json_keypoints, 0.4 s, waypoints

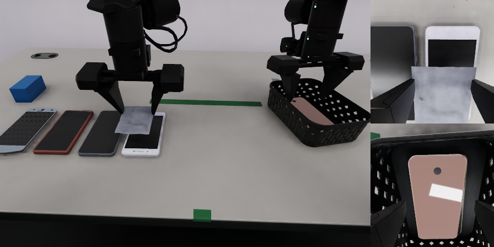R 357 -257 52, -14 -3 -99, 16 -99 1, 79. L 284 113 54, 7 0 -100, -1 -100 0, 62. Camera -100 10 302, 81 1 -59, 2 -100 1
{"right": {"points": [373.7, -253.5, 170.8, 348.9, -208.4, 51.6, 365.1, -306.0, 52.4]}, "left": {"points": [275.7, 112.7, 173.7, 283.7, 72.0, 53.8, 284.2, 154.0, 54.1]}}

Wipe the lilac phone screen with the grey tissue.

{"right": {"points": [373.8, -253.5, 170.8, 348.9, -208.1, 51.5, 365.1, -306.6, 52.4]}, "left": {"points": [266.6, 104.1, 168.1, 275.8, 65.6, 48.4, 276.2, 143.4, 48.7]}}
